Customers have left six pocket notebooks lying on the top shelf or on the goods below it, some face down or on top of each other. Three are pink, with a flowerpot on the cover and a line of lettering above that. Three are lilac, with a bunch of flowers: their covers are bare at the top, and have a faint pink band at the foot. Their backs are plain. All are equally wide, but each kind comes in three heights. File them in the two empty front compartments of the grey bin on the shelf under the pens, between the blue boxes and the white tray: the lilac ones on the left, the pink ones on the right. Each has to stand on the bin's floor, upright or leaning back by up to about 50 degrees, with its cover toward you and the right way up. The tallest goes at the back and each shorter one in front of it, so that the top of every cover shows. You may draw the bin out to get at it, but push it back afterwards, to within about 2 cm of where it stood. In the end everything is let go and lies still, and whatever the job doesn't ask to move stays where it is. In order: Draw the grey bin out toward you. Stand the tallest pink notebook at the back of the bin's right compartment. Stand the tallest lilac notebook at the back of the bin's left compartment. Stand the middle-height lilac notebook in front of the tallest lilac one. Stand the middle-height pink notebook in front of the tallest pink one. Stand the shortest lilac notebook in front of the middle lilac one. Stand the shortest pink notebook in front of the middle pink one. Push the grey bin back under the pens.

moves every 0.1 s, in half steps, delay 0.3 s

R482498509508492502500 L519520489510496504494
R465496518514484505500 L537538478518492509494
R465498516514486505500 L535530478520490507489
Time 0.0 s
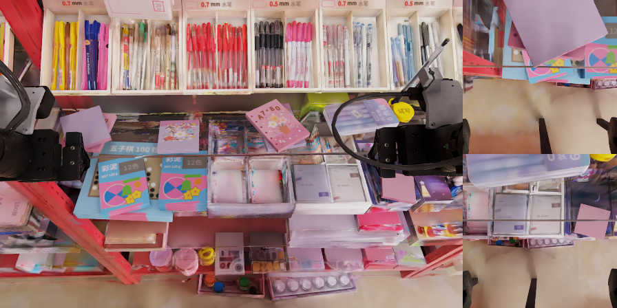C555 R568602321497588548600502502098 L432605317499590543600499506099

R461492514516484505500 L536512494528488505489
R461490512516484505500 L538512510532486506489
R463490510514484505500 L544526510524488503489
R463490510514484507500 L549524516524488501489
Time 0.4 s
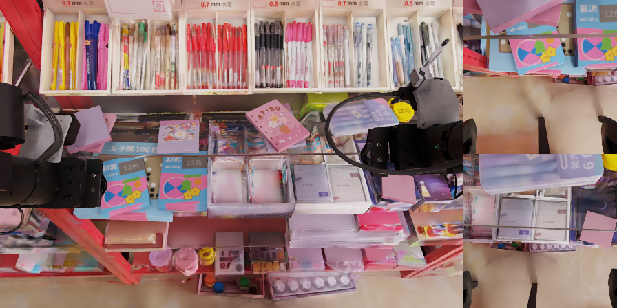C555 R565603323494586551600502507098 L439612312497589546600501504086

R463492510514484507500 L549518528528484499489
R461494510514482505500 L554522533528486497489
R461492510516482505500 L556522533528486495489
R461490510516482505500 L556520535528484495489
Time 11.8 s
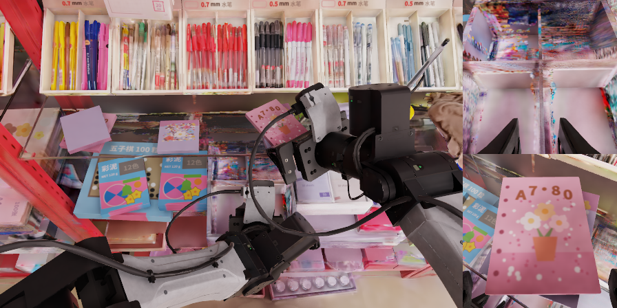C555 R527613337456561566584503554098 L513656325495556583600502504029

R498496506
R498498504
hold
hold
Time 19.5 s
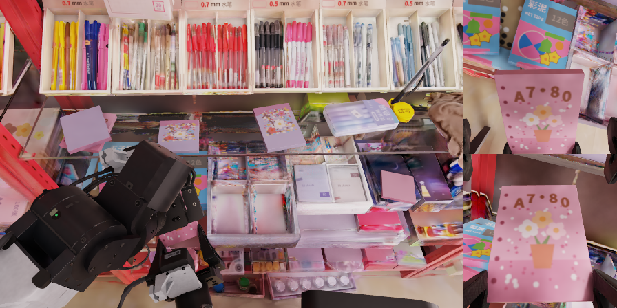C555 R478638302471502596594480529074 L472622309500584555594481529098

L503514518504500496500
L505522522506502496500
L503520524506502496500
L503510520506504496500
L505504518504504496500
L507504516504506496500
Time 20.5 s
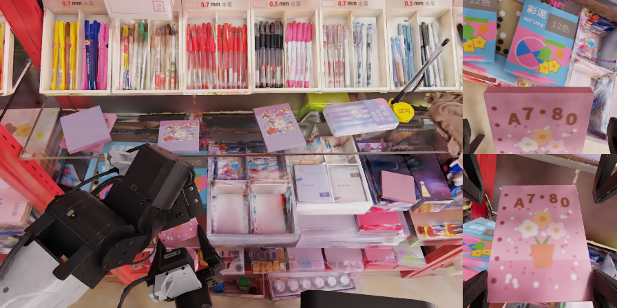C555 R478638302471502596594479529074 L472628313500582558593479530098

L505512510
L506506506
L506502504
L506500502
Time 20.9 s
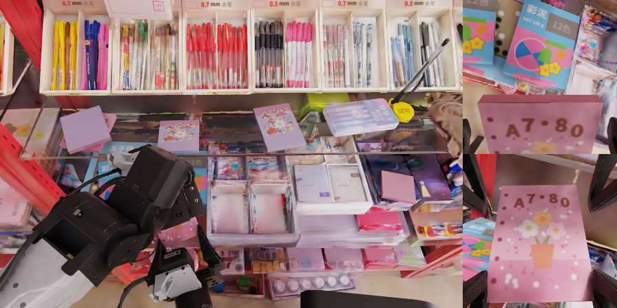C555 R478638302471502596594479529074 L472631315500582558593479530098

L504502502
hold
hold
hold
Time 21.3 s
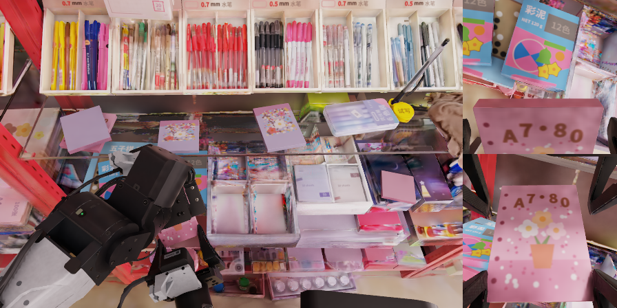C555 R478638302471502596594479529074 L472631315501581558593478529098

hold
hold
hold
hold
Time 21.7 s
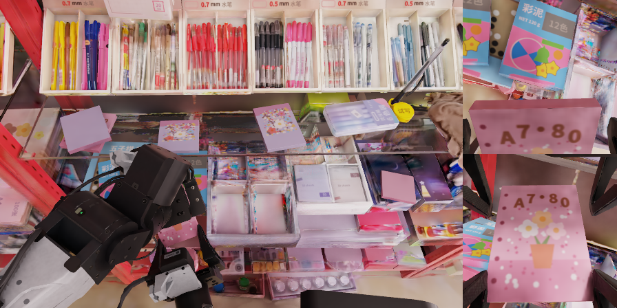C555 R478638302471502596594479529074 L473631315502582558594478528098

L498500500498498500494
L500500500498498500494
L500498500500498500489
L500496498500500500489
L500494498500500500489
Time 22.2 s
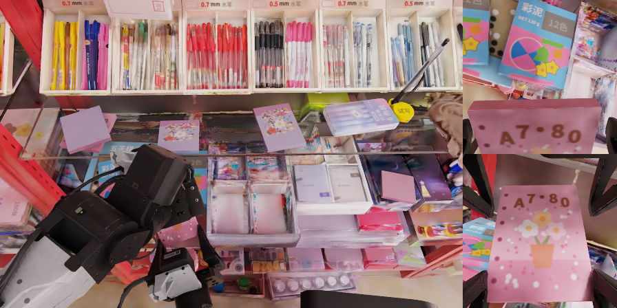C555 R478638302471502596594479529074 L473631315502582557594478528092

L500494498500500500489
L500494498500500500489
L500494498502500500489
L500494500502500500489
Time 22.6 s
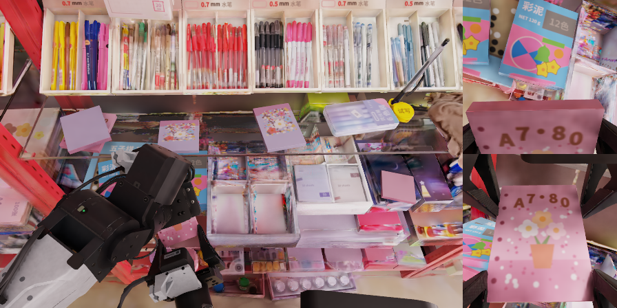C555 R478638302471502596594479528074 L473631315502582557594479528075

L500494500502500500494
L500494500502500500494
R500500500500500498525 L500494500502500500494
R500500500500500498525 L498494500502498500504
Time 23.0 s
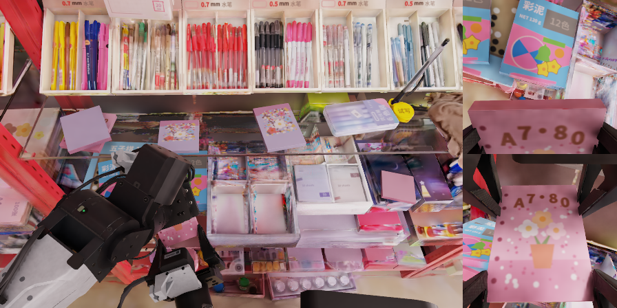C555 R478638302471502596594479528074 L473632315502582557594479528074

R500502500500500498516 L498494502
L500494504
L500494504
L500496504
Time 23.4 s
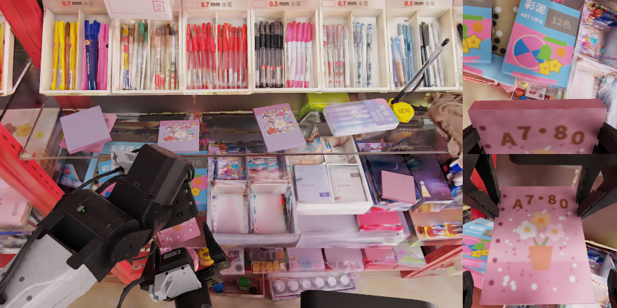C555 R478638302471502596594480528097 L472632315501583556594480528074

R515516477497498490500 L502496504
R526530453495498482500 L502498502
R537534444495498478500
R546506464490500496500 L480516491490494494500
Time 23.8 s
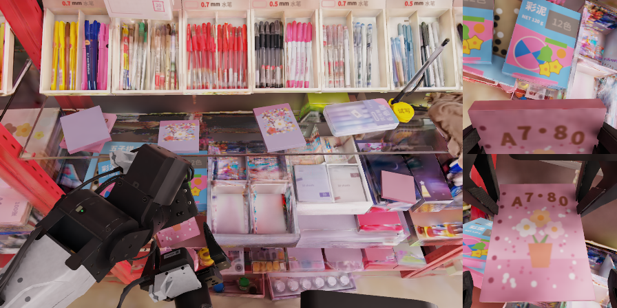C555 R478638302471502596593478528098 L472631315501582557594479529074

R556478495485504511500 L459534478481486489500
R554466511483506519500 L451544472475486487500
R559468525477506521500 L446560459469484486500
R560482533471502515500 L448572453463486486500
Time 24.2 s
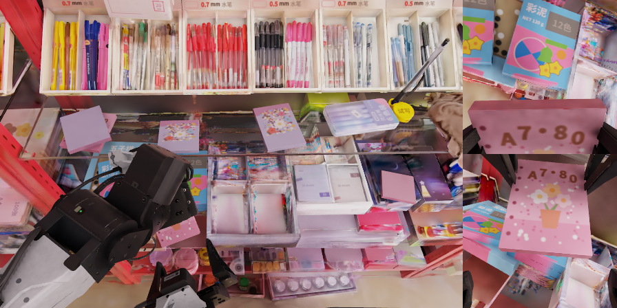C555 R481639295468508594591474533098 L470631315501582557592477532074

R558488535469500512500 L452572454463488488500
R556488533465496514500 L448570457465486488500
R553490531459494512500 L444570459466486490500
R547496524461492510500 L446566463468486490500
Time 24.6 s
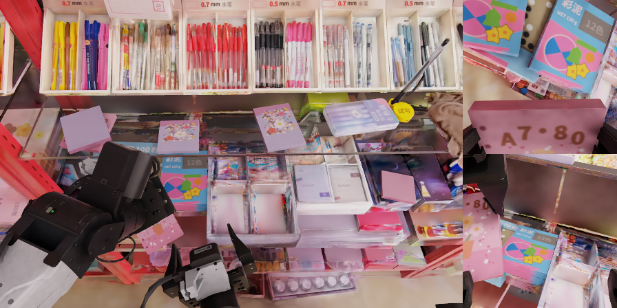C555 R492630301471513595595490530098 L459636312499588547585476547074

R547490524462494508500 L455558472474488495500
R547492524462494506500 L465554480480488499500
R547486526464496506500 L469552484484488501500
R545478528464498500500 L508544490496496506500
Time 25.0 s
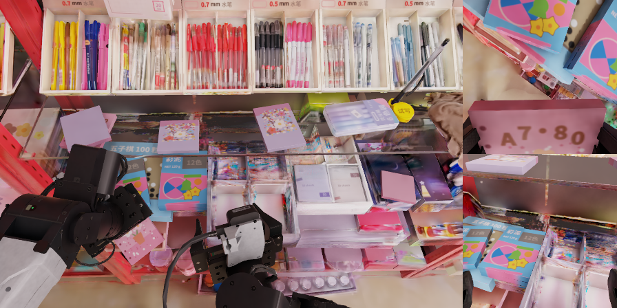C555 R501625308471525592595504529098 L449642310497592539577478560074

R540476532462496492500 L542532496505502512500
R533478530467496488500 L560524499511506513500
R531484528467494486500 L564514503515504513500
R531488526465494484500 L562510507517502513500
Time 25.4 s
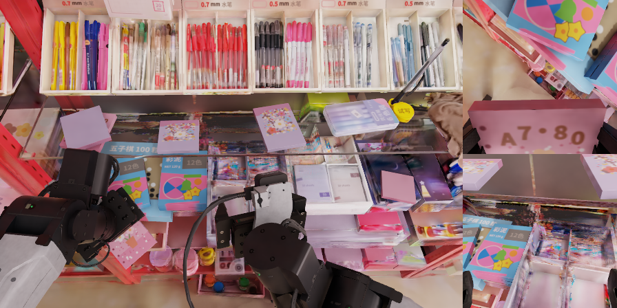C555 R510619316474539588597510524098 L449647309493593537577481562074

R533482528467494484500 L564510509517504515500
R533474530469494484500 L566504511517504515500
R531476526467492484500 L561496517519504515500
R531478526467492484500 L561482521523504513500
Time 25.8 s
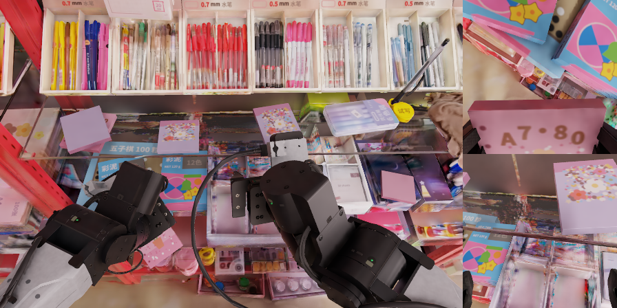C555 R516613324479554582598508519098 L463646310493588548583479552074

R519490511475492487500 L541480522520500509500
R521488513473492487500 L543476524523502511500
R529480521469492484500 L551478525527504517500
R530470532471494487500 L553482523527506519500
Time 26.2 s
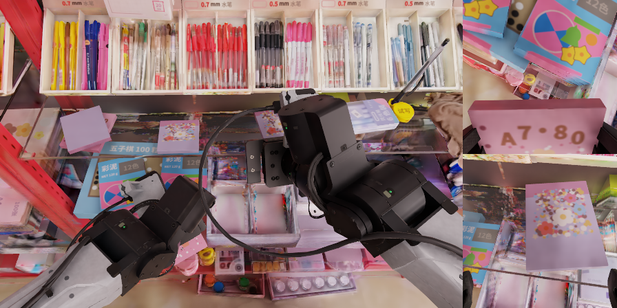C555 R522607332484565574598505517098 L475644312492582557588479543074

R521482517482494491500 L563480525527508519500
R504502492488492495500 L561476527529508519500
R497506484494492498500 L565474525527510519500
R495500490 L569476521527512519500
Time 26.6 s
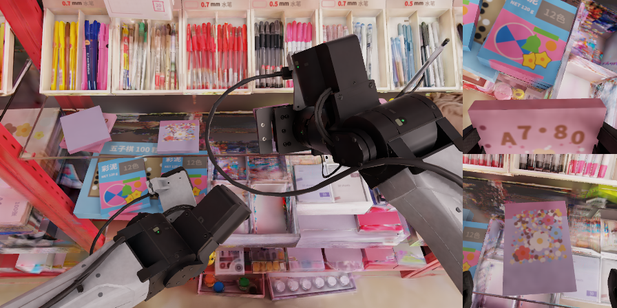C555 R527601339488574566599502516098 L485641315490574567591480536074

R494496494 L571478520527514521500
R496496496 L565482517525512521500
R496496496 L569484519525514523500
R496496496 L571482520527514525500
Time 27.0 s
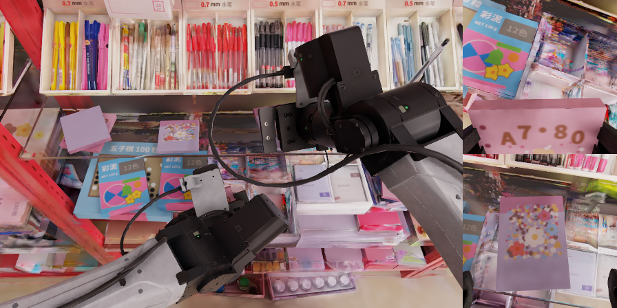C555 R527603338487576564598501519098 L496637317492565576594480527074

R496496496 L565484519525514523500
R496496496 L569484517525514523500
R498496496 L573480520527514525500
R498496496 L569482519525514523500
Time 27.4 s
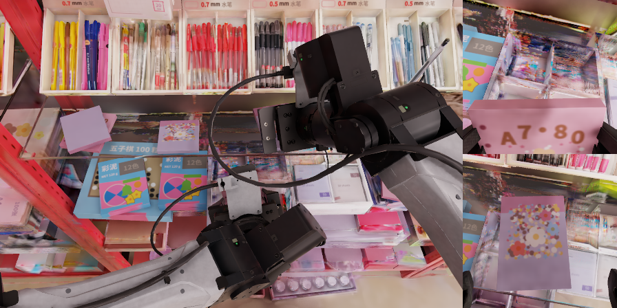C555 R527603338487576564598501519098 L511634320495553585598485515074

R500496496 L563494517523514523500
R500496498 L551502515521512523500
L541506512517508519500
L524518509509504516500
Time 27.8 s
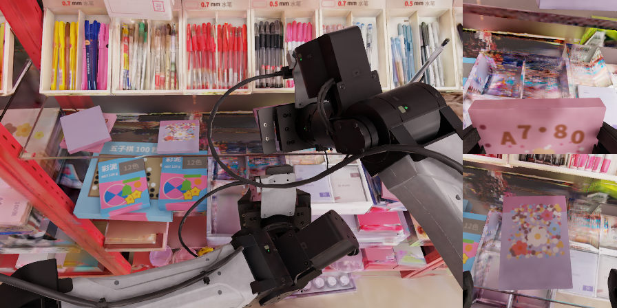C555 R526603338486576564598501520098 L521631322498544590599490507074

L508526506505502512500
L500530506501500512500
L496538504499500512500
L490546503497500516500
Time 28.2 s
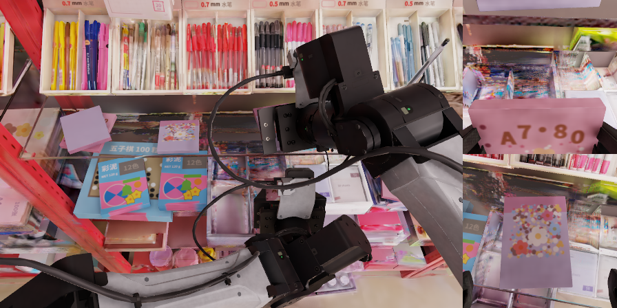C555 R526602337486576564598501520098 L527631323500537593600495502074

L488552501497500516500
L486552501497500516500
L488554501497500516500
L488546501497500516500
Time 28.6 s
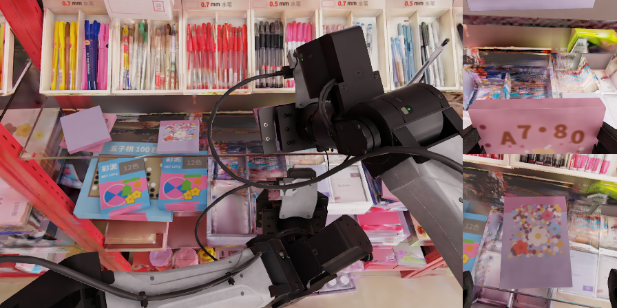C555 R526602337486576564598501520098 L528632323500536593600495502074

L490540499497500516500
L490534499497500514500
L490534499497500514500
L488534499497500514500
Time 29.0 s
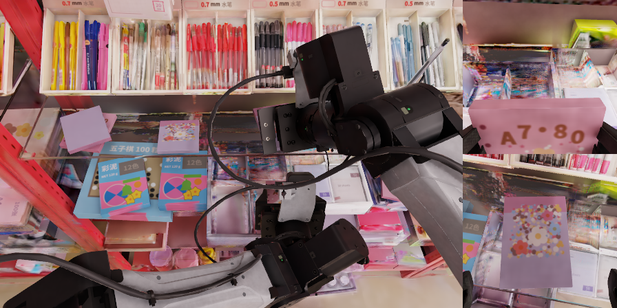C555 R526602337486576564598501520098 L528635323500536593600496502074

L488534499497500514500
L490530499497500512500
L494518500498500508500
L496506502
hold
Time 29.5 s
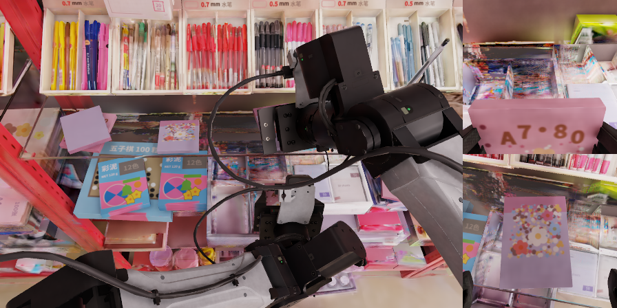C555 R526602337486576564598501520098 L527638323499537593600499501074

hold
hold
hold
hold
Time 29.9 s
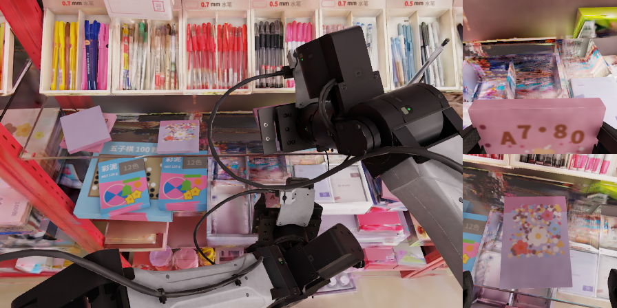C555 R526602337486576564598501520098 L526639323498537593600502501074

L498506502
L498514502502498498500
L500522502
L502526504500500496500
L506528508
L507528512500502494500
L509532522
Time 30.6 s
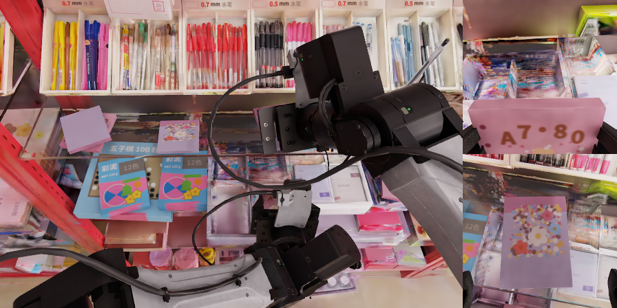C555 R526602337486576564598501520098 L526642323498537593600502502074

L509538528
L510538539498504498500
L512536541498506498500
L517520551500506494500
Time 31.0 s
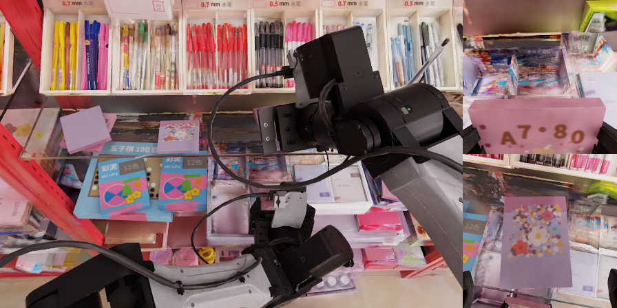C555 R526602337486576564598501520098 L524647326496536593600502504074

L525506555500508492500
L528498541501508490500
L530494540502508490500
L528494535502508490500
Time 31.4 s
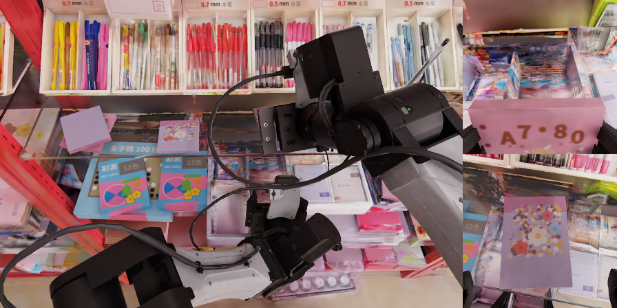C555 R526602337486576564598501520098 L523653334494537593600503505074

L528498537502508492500
L525496527500508492500
L525498517500508494500
L523500511500508494500
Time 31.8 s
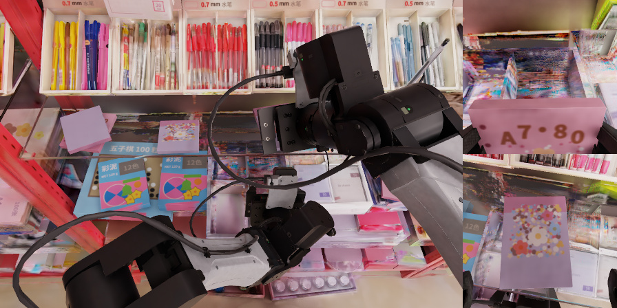C555 R526602337486576564598501520098 L523654339494536593600503505074

L521504511500508494500
L517508511498506496500
L513510511498506496500
L514512509498506496500
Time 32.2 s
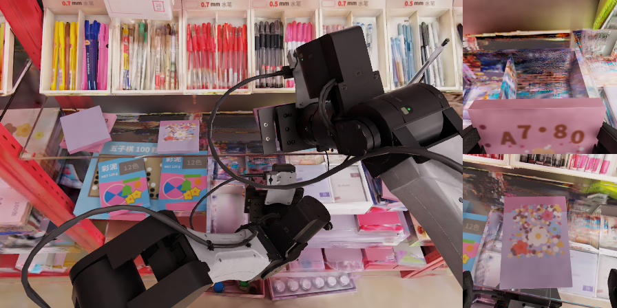C555 R526602337486576564598501520098 L523655341495536593600503504074

L516508507498506496500
L516506505498506496500
L516504503498506496500
L516502503498506496500
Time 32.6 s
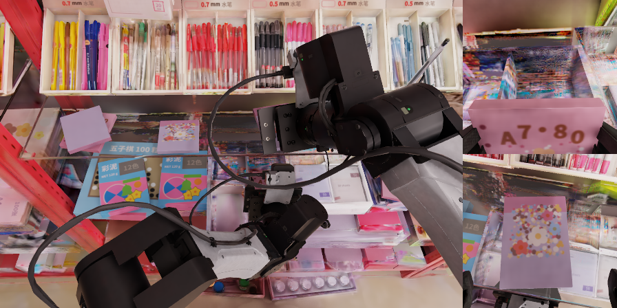C555 R526602337486576564598501520098 L523657342494537593600504504074

L516502503498506496500
L516502503498506496500
L514500503498504496500
L512498505
L510494504
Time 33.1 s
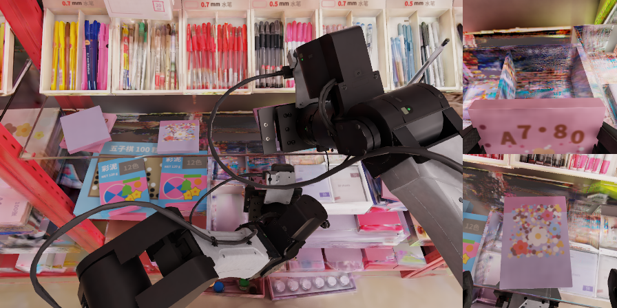C555 R526602337486576564598501520098 L523658342495537593600504503074

L506494502
L502496502
hold
hold
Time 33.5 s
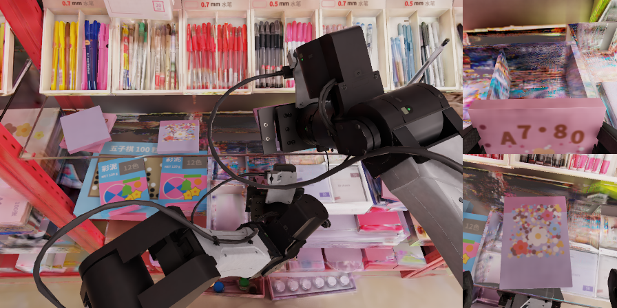C555 R526602337486576564598501520098 L525658343497538593600503502074

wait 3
L498500500500500500516
L498500500500500500516
L498500500500500500511
hold
